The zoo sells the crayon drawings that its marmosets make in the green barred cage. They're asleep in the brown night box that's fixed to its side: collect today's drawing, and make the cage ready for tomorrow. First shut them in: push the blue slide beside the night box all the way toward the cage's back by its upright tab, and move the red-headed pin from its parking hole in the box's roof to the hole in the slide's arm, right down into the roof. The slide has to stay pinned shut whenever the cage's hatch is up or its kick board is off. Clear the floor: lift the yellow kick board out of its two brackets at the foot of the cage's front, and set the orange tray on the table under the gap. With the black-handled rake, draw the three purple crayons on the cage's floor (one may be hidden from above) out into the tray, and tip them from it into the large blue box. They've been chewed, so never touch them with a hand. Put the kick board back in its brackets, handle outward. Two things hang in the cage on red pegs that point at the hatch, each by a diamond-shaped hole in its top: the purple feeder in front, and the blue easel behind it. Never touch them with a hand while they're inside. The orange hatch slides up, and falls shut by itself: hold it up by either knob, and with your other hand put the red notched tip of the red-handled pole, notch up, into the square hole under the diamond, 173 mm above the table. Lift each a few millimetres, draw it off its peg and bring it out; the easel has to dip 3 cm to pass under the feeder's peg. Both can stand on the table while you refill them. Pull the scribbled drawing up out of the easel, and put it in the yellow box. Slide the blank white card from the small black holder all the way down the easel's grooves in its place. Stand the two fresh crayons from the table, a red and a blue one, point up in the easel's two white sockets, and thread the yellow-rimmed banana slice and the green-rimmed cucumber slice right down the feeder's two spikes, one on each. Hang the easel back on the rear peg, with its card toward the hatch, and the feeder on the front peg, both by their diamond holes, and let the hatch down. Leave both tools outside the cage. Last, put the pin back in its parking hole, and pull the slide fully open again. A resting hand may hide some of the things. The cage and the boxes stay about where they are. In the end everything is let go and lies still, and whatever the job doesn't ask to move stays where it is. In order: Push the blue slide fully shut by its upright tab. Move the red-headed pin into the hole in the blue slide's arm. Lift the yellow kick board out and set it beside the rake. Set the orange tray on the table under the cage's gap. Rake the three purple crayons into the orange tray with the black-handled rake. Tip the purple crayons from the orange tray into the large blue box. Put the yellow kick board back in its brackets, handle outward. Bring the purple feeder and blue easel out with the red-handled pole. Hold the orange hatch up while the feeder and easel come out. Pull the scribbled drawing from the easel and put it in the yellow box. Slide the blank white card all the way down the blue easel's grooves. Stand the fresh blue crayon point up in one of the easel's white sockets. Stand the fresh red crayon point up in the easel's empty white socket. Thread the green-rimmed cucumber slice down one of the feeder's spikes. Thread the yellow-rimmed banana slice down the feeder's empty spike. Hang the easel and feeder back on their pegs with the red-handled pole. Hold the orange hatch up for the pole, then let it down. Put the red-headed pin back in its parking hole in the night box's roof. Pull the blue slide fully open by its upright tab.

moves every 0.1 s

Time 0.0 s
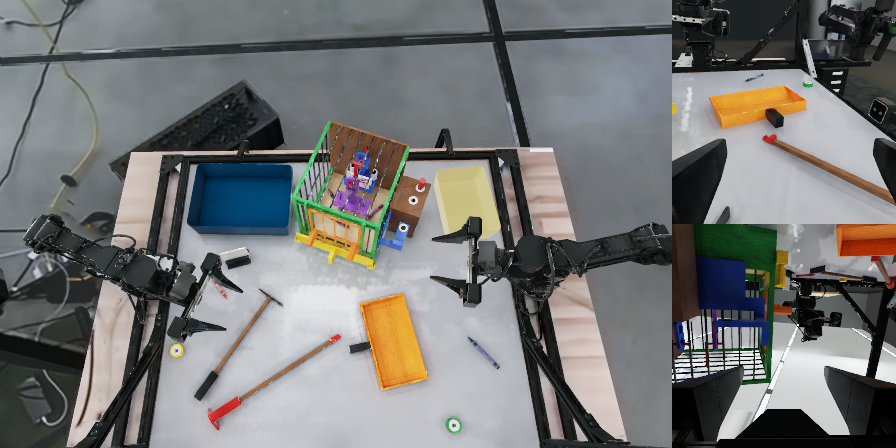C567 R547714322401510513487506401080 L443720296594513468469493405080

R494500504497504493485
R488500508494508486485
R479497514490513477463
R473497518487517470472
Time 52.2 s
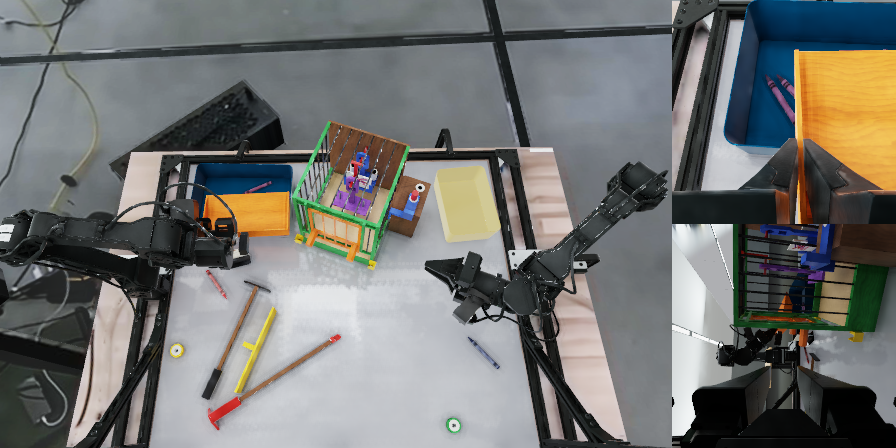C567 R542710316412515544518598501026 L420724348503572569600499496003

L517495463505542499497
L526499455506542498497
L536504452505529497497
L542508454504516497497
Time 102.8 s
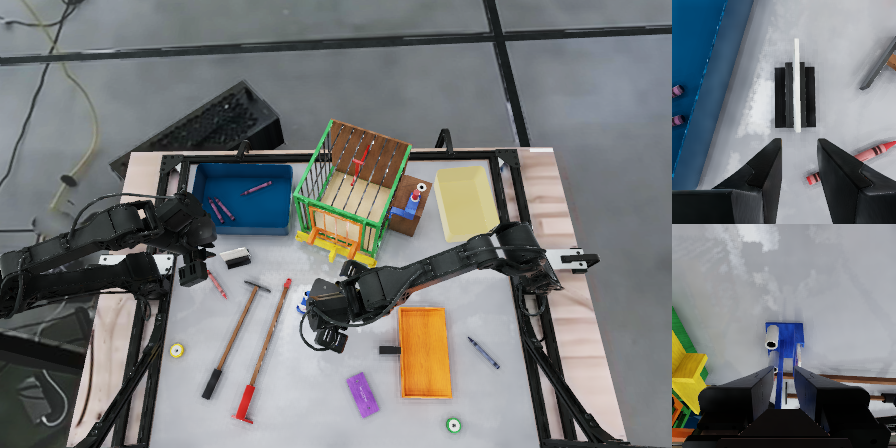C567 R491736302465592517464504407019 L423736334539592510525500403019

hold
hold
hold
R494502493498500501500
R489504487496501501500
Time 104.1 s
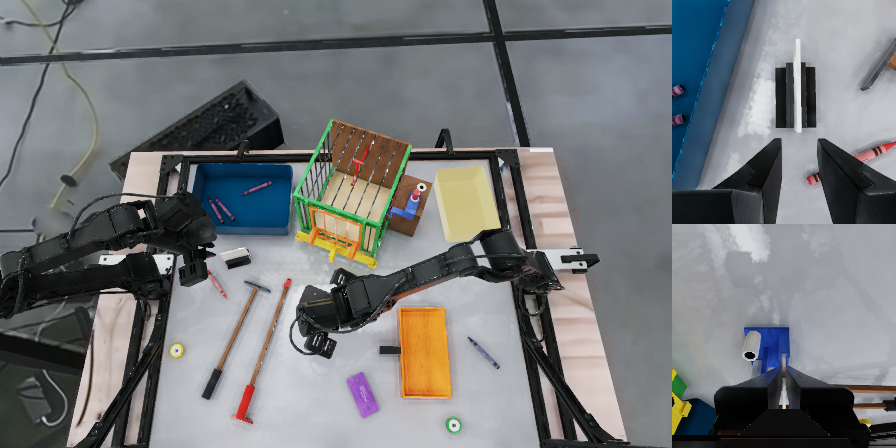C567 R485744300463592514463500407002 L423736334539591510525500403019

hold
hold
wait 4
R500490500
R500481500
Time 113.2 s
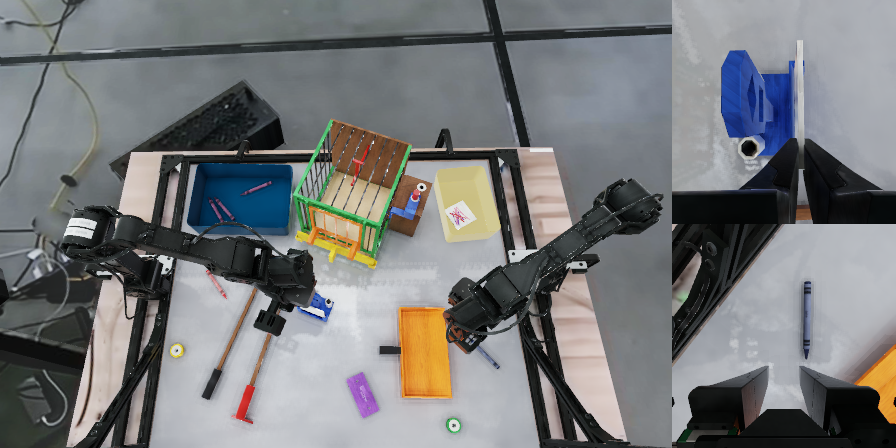C567 R578747292513598486425500434030 L475740303539591485462501408002

L500506500
L500505500
L500505500
L500505500
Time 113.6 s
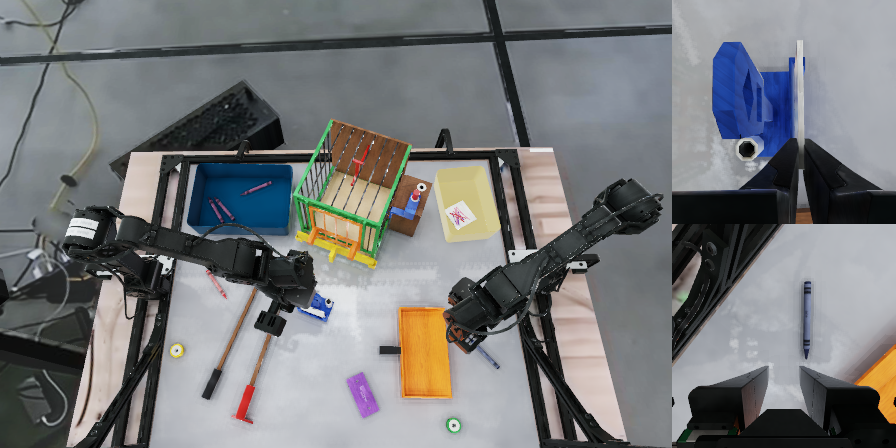C567 R578747292513598486425500434030 L475741303539591485462501408002

L500506500
L499505500
L500505500
L500506500
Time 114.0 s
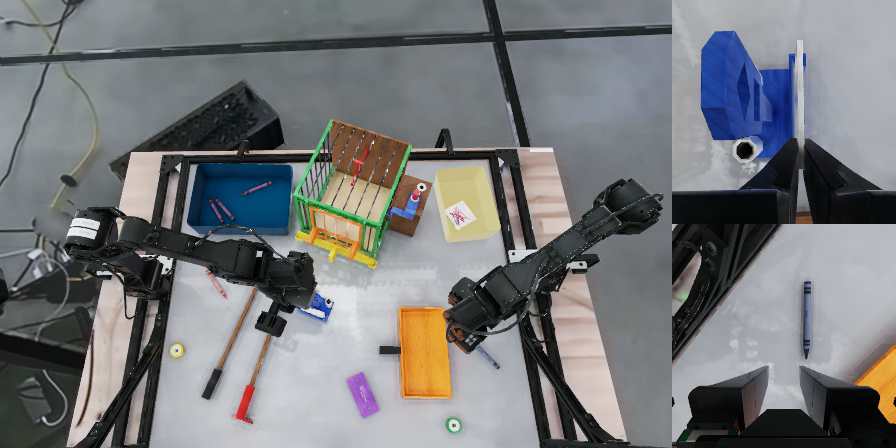C567 R578747292513598486425500434030 L475743303539591485462501408002

L500506500
L500504500
L500503501
L499502500
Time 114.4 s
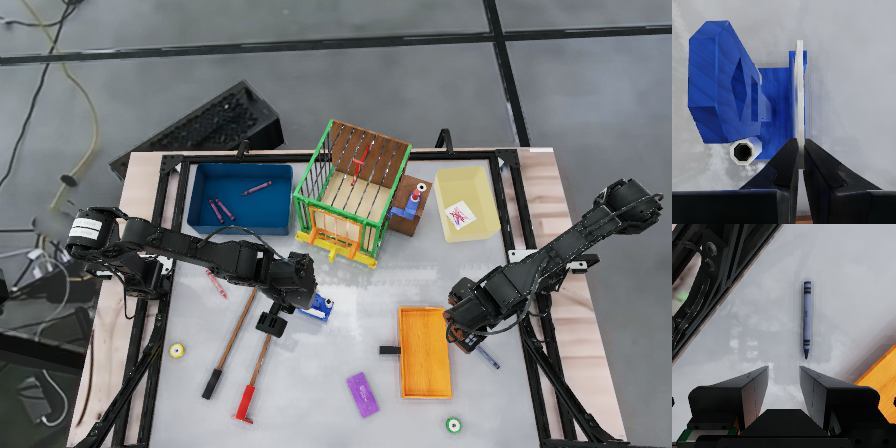C567 R578747292513598486425500434030 L475745303539591485462501408002

hold
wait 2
R500500491 L500501500500500501514
R500500482499500500500 L500500500499500500507
R499505475 L495490502500500500505
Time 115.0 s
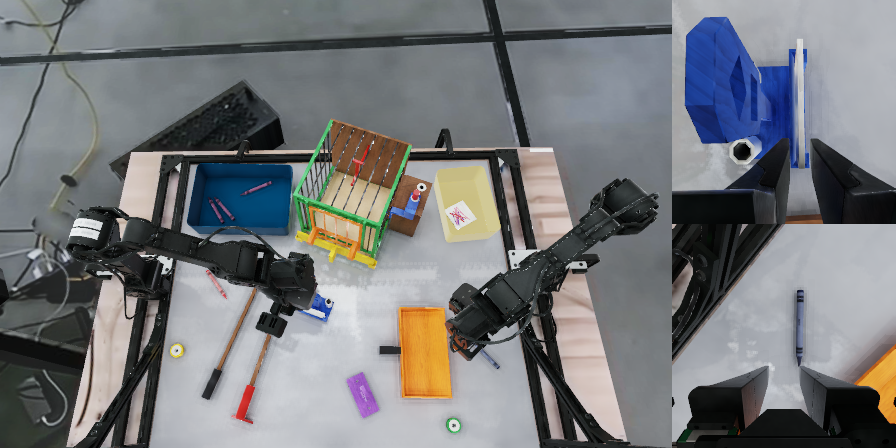C567 R578747288512598486425500434030 L475744303538591485462501407010

R500510473 L490480504
R501516482 L489474505
R502519492 L489474505
R503519497 L483488505503504504500
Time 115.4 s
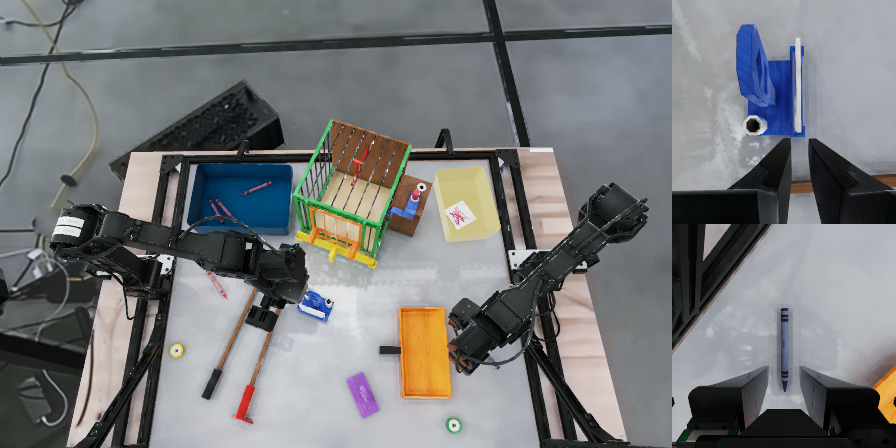C567 R578753282512598485425499434030 L471735305538592485462501408009

R503517497 L476502506507508509500
R502510499500500500471 L459513509513513516509
R500503500500500500471 L447516512517517519509
R500500500500500500482 L439519514518520522512
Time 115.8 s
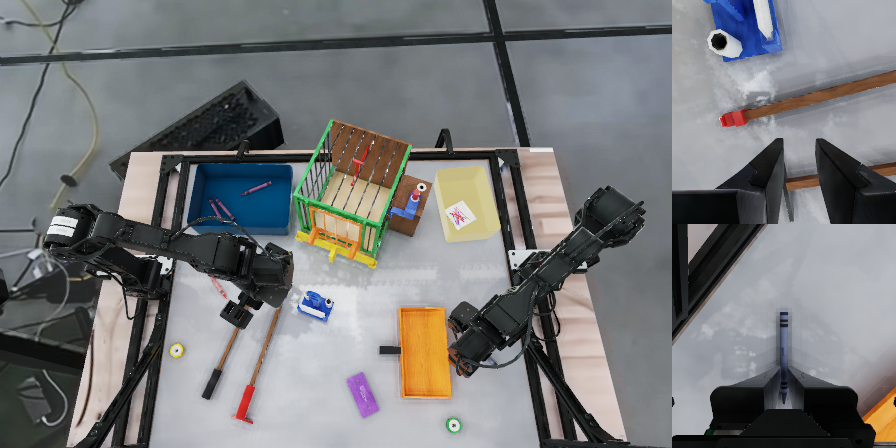C567 R578757281512598485425499434006 L454739309514599497444505417018

R500500500500500500495 L439519515519521523507
R501500500500500500495 L440517515519520523508
R501500500500500500495 L441516514519520522500
L453513511514515517500
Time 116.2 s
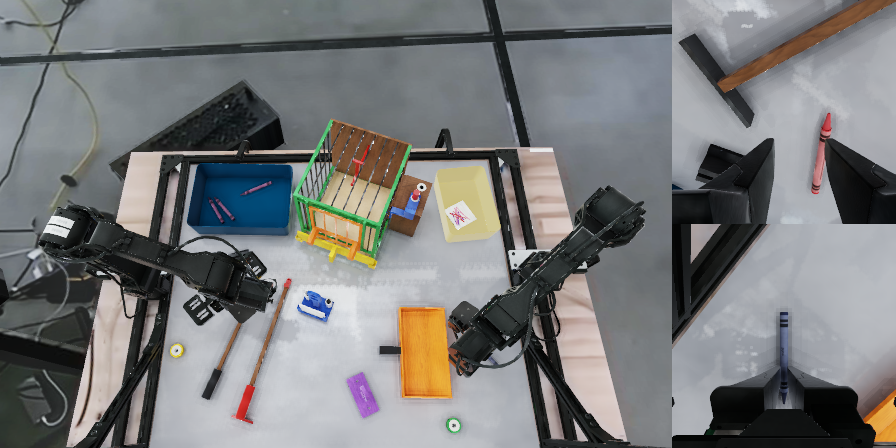C567 R579757281512598485425499434006 L433745314489598518424503435027

L465509509510512513500
L484504505505506507500
L494501502502502503500
hold
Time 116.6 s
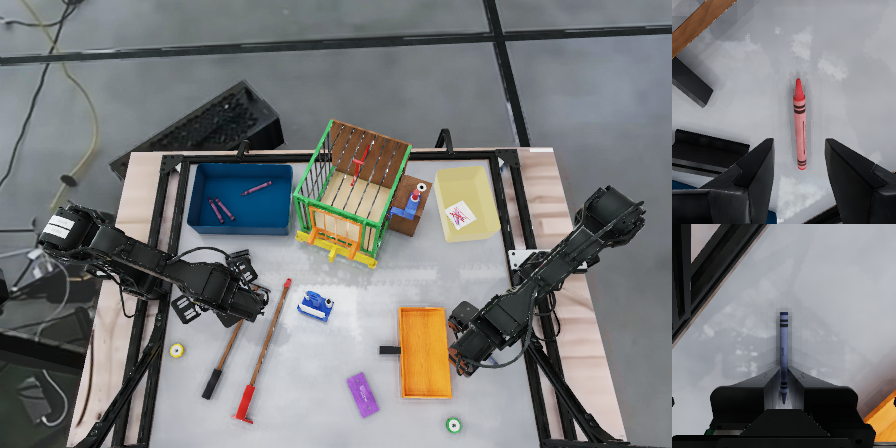C567 R579757281512598485425499434006 L424747316480594528417500444027

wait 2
R499488500
R499475500
R480468506506497508495
R462467513512495516495
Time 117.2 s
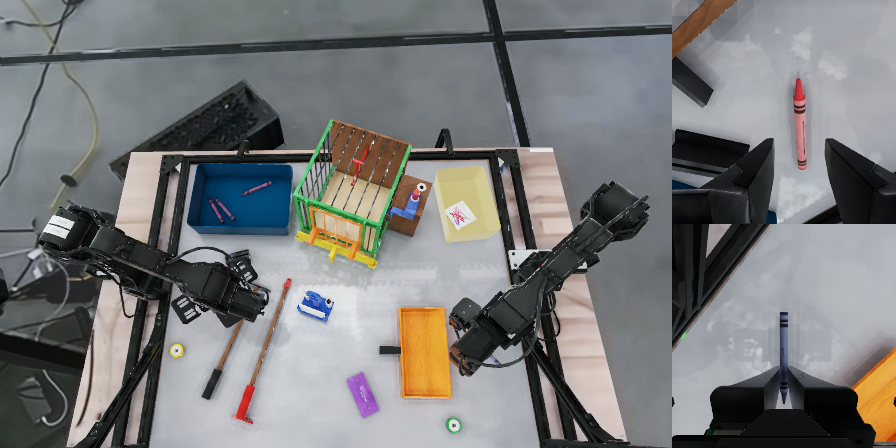C567 R577749282510599488425499433006 L424747316480594528417500444027

R446469518516494522495
R442473520518494524495
R439476520518494525495
R438478520519493526495
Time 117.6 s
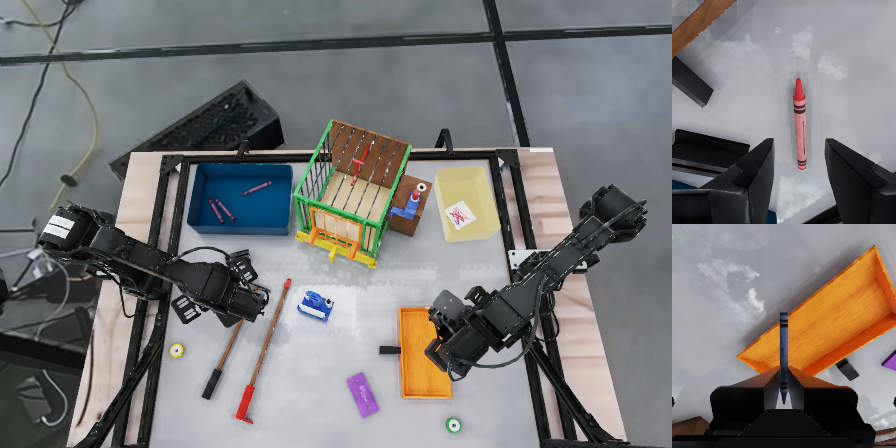C567 R551736290472595513435491424006 L424747316480594528417500444027

R437481521519493526495
R437483521519493526495
R437485521519494526495
R437487521519494526495
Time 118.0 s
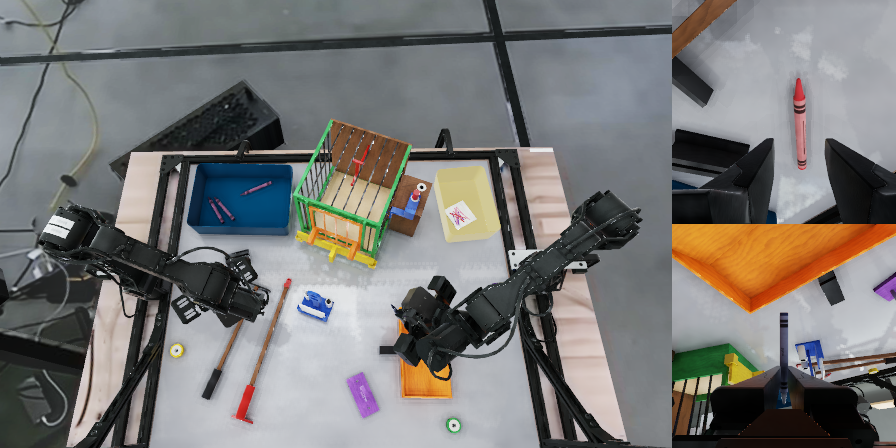C567 R525730297439573530447490416006 L424747316480594528417500444027

R443491519518494524495
R448493517517494522495
R454496515515495519495
R456497515513496518495
